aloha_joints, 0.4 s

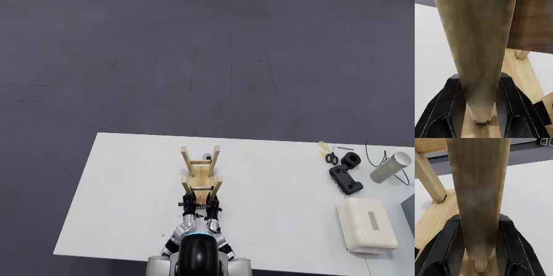R joints -4 -1 30 -1 15 4 -34, 356 -50 77, 99 1 -13, -1 -99 -16, 22. L joints -9 4 -30 -20 -28 32 48, 351 55 99, 95 3 -30, 8 -98 16, 21. Camera -97 -5 1207, 57 -1 -82, 2 -100 3
[-0.156, 0.067, -0.528, -0.353, -0.484, 0.560, 0.842, 0.25, -0.066, -0.011, 0.515, -0.019, 0.259, 0.076, -0.598, 0.25]

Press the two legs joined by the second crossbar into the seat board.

[-0.057, 0.111, -0.614, -0.312, -0.374, 0.348, 0.787, 0.00, -0.052, -0.003, 0.530, 0.154, 0.205, -0.168, -0.552, 0.00]
